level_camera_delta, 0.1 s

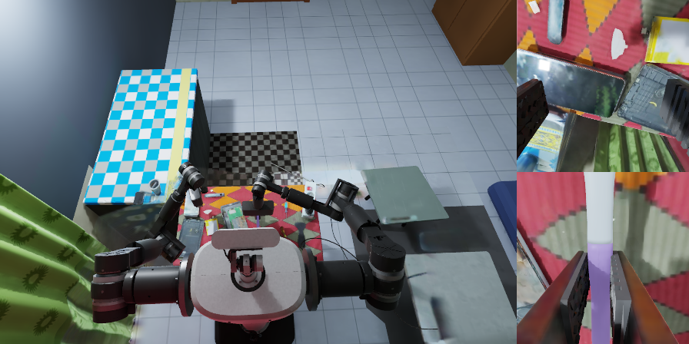R 1 1382 546, 0 100 0, 100 0 2, 12. L -284 1290 602, 0 100 0, 30 0 -95, 69. Camera 1426, 0 86 50, 100 0 0

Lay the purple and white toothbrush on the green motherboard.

R485499500500497500488 L500500500500500500499
